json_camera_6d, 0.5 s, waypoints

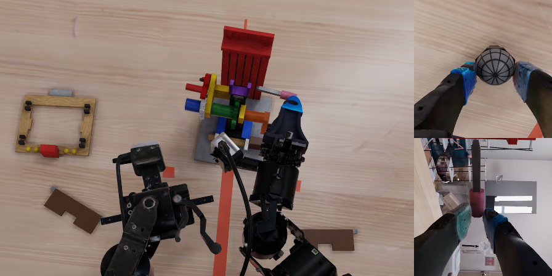R 123 -50 797, 24 -91 33, -1 -34 -94, 11. L -75 115 879, -5 10 99, 98 -20 7, 32. Camera 909, 0 -33 -94
{"right": {"position": [0.123, -0.050, 0.797], "rotation": [-0.971, -0.222, 0.089, -0.009, -0.338, -0.941], "gripper": 0.011}, "left": {"position": [-0.075, 0.115, 0.879], "rotation": [-0.210, -0.973, 0.093, 0.977, -0.204, 0.066], "gripper": 0.032}}

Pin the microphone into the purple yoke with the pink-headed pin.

{"right": {"position": [0.119, -0.053, 0.797], "rotation": [-0.971, -0.221, 0.094, -0.015, -0.334, -0.942], "gripper": 0.000}, "left": {"position": [-0.075, 0.115, 0.879], "rotation": [-0.208, -0.975, 0.082, 0.977, -0.203, 0.063], "gripper": 0.000}}
